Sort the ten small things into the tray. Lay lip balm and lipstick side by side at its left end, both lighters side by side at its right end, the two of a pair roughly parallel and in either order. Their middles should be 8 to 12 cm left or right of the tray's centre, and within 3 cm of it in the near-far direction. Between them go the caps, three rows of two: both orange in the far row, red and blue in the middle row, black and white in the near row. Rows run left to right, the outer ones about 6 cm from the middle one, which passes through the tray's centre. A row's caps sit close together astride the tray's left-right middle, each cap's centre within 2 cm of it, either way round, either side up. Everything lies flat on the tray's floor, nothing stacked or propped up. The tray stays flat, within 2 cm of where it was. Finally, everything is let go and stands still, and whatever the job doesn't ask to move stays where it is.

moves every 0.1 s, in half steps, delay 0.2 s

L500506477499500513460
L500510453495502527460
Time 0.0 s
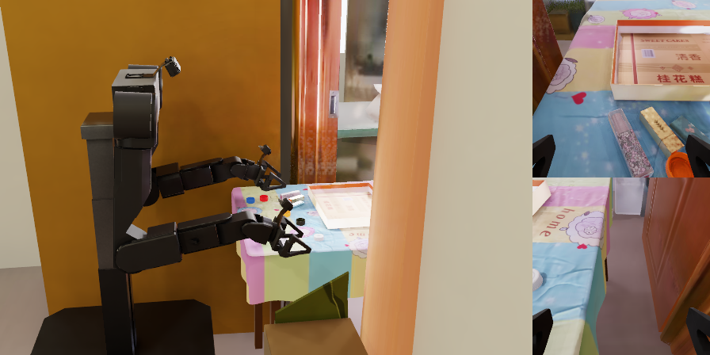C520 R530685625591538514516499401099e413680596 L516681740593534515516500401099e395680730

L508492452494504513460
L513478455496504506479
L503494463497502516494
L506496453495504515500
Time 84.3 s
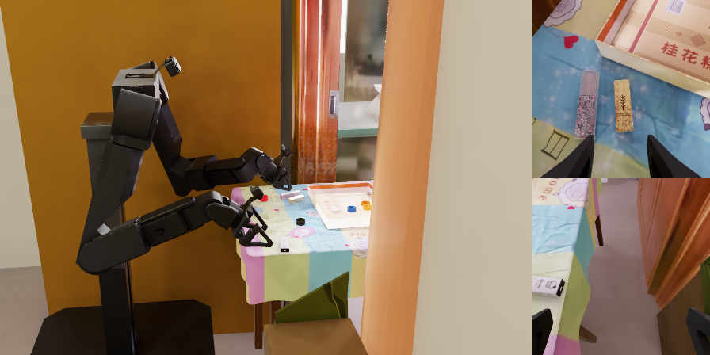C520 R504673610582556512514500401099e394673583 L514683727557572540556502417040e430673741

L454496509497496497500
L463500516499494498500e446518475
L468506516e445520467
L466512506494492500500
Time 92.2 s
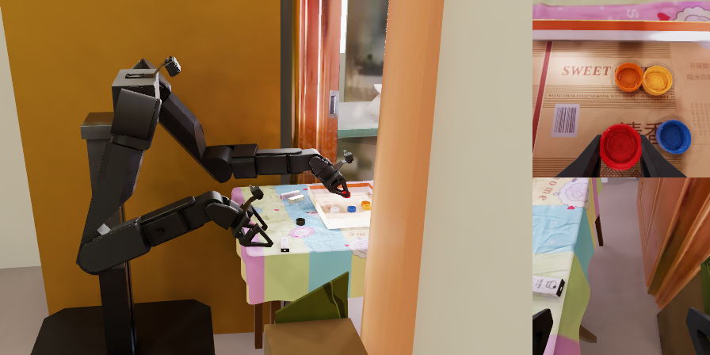C520 R504673610582556512514500401099e394673583 L570688720567574511516500401028e463657732

L510510492
L509510490
L508510488
L508512486
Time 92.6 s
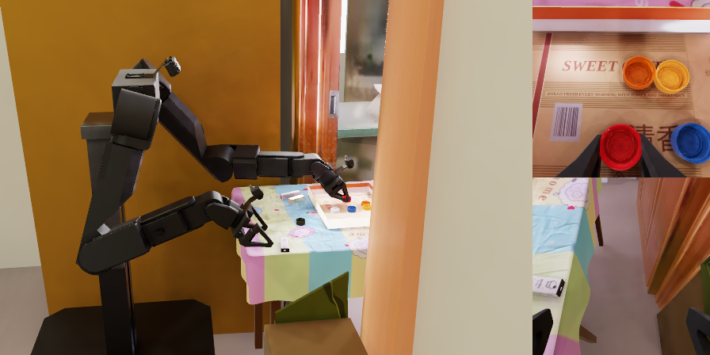C520 R504673610582556512514500401099e394673583 L571692721566574512516501401028e464656732

L508510488
L507504489e508490504
L505500490e506492504
L503494497
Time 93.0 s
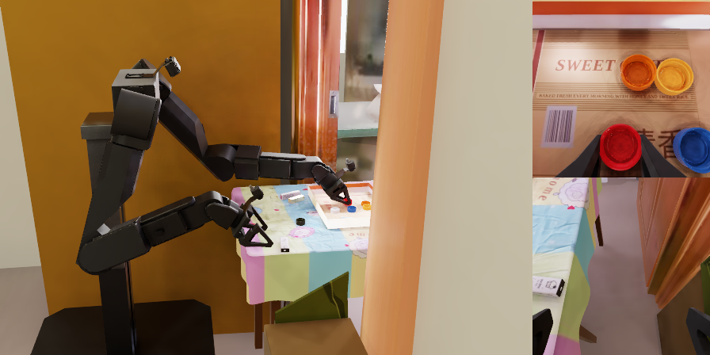C520 R504673610582556512514500401099e394673583 L572694720566575510516499401028e465656732

L503496501
L503496501
hold
hold
hold
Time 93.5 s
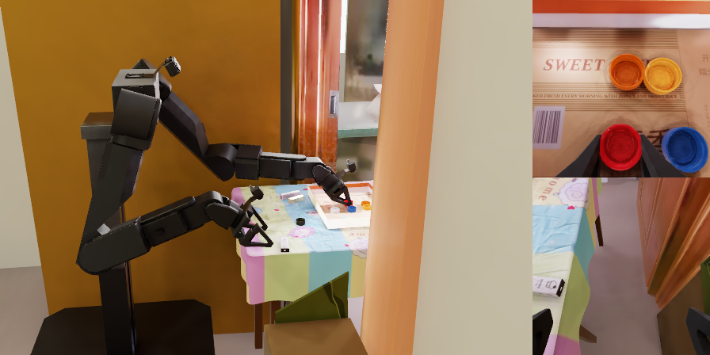C520 R504673610582556512514500401099e394673583 L572694719566575510515500401028e465655732

hold
hold
hold
L499468503500500500540
L499438503500500500540
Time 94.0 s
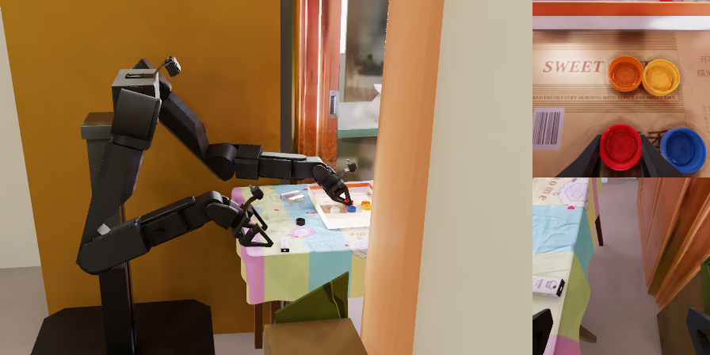C520 R504673610582556512514500401099e394673583 L572694719566574510515500401028e465655732

L513434482500502494540
L522452462501502491540
L514492458499502496529
L505518451497504499514
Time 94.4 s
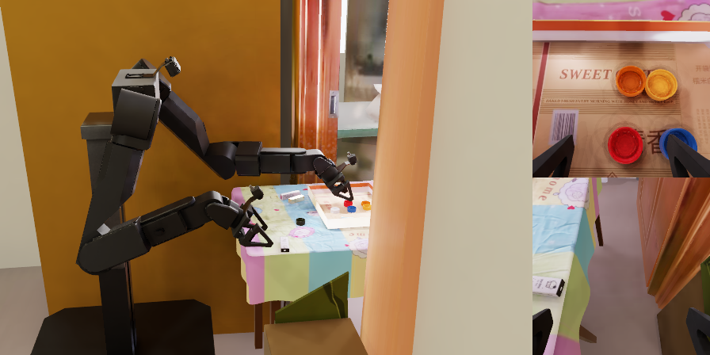C520 R504673610582556512514500401099e394673583 L573686720566574512517501401085e466654733

L497526469
L495528481
L496526484
L496530482
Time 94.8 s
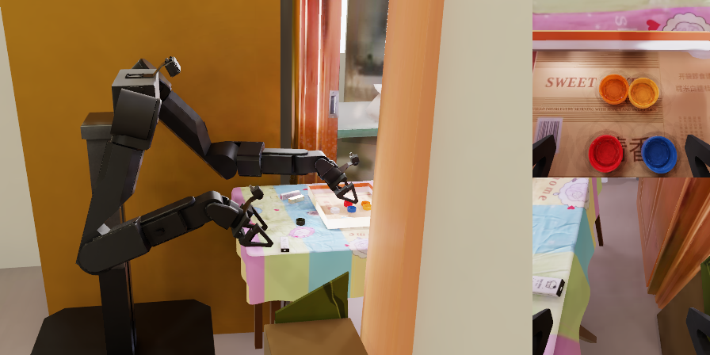C520 R504673610582556512514500401099e394673583 L574687716567573511516501401098e468653730

L495526481e503498497
L494526479e503498497
L495524487
L498522494
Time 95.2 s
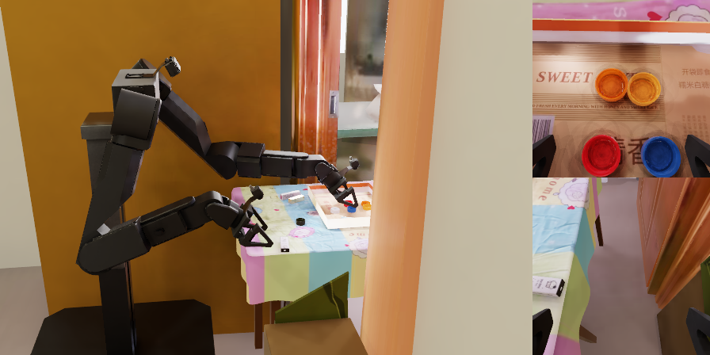C520 R504673610582556512514500401099e394673583 L574691714567574510515500401098e468653730

L497518493
L496510491
L498504490
L498502490
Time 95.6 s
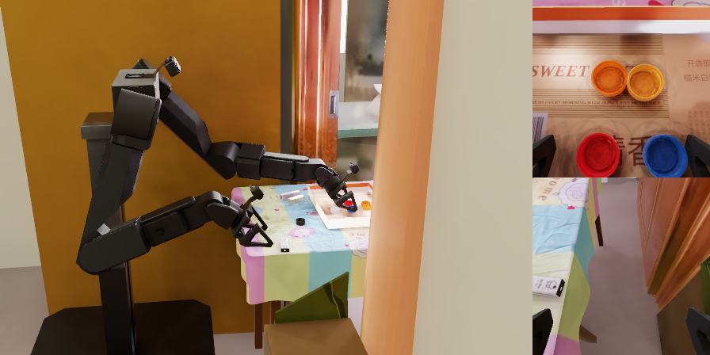C520 R504673610582556512514500401099e394673583 L574694715566574511515501401098e468653730

L498502490
L498502490
L499502492
L499502492
L499502492
L499502492
L500502494
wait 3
